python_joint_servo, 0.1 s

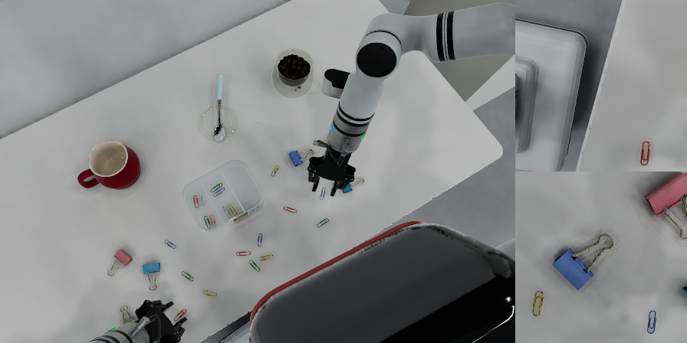R joints 44 77 -150 -78 97 60 82, 233 -188 55, -23 26 -94, -75 -66 0, 30. L joints -27 -68 159 112 -51 -39 191, 190 187 55, 6 -33 -94, 98 18 0, 30. Camera 124 46 806, 27 -18 -95, -55 -83 0
right.servo_j([0.774, 1.346, -2.624, -1.368, 1.689, 1.040, 1.431])
right.gripper.move(0.030)
left.servo_j([-0.467, -1.187, 2.768, 1.947, -0.895, -0.687, 3.330])
left.gripper.move(0.030)

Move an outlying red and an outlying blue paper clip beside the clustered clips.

right.servo_j([0.760, 1.390, -2.635, -1.318, 1.681, 1.025, 1.402])
left.servo_j([-0.454, -1.232, 2.783, 1.894, -0.877, -0.667, 3.343])
